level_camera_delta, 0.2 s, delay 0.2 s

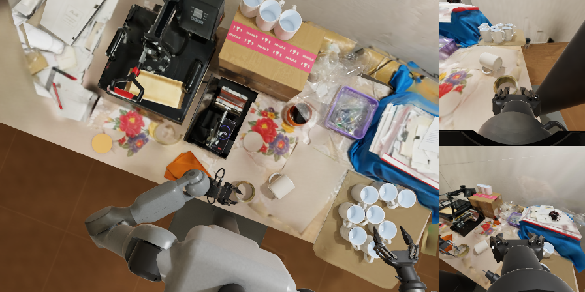R 555 972 -219, -2 59 80, 100 3 0, 89. L 87 1290 -161, 63 72 -28, -41 0 -91, 41. Camera 1331, 0 100 5, 100 0 0

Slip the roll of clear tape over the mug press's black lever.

L509510496500500500499
